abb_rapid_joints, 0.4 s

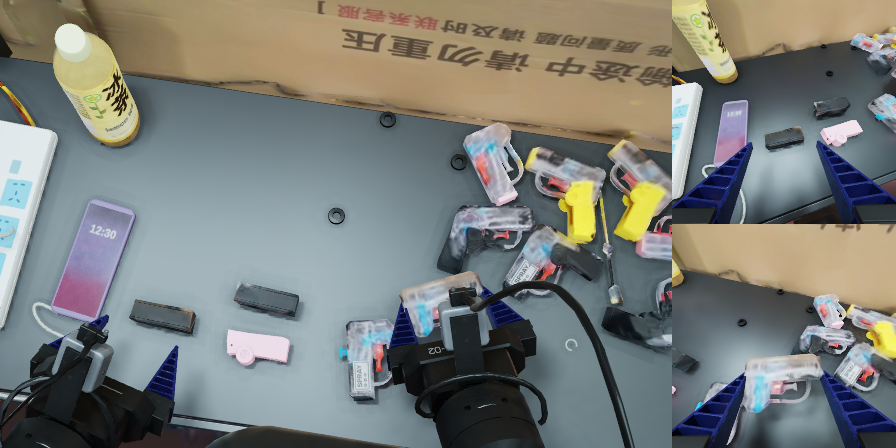R joints -34 -53 88 -123 32 63 4, 320 -105 62, 77 28 -57, 35 -94 0, 83. L joints 3 71 -71 -135 -56 56 -9, 230 202 91, 79 -21 -57, -26 -97 0, 78. Camera 144 -16 1139, 22 3 -98, 15 -99 0
T_ROB_R: MoveAbsJ [-33.6,-53.3,87.9,-123.0,32.3,63.3,4.5], vmax, fine, tool0;
T_ROB_R: g_MoveTo 83.4;
T_ROB_L: MoveAbsJ [3.2,70.9,-71.5,-135.0,-56.1,56.5,-9.5], vmax, fine, tool0;
T_ROB_L: g_MoveTo 78.1;

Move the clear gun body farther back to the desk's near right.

T_ROB_R: MoveAbsJ [-25.6,-59.2,88.7,-123.4,42.9,57.8,8.3], vmax, fine, tool0;
T_ROB_R: g_MoveTo 67.7;
T_ROB_L: g_MoveTo 79.7;
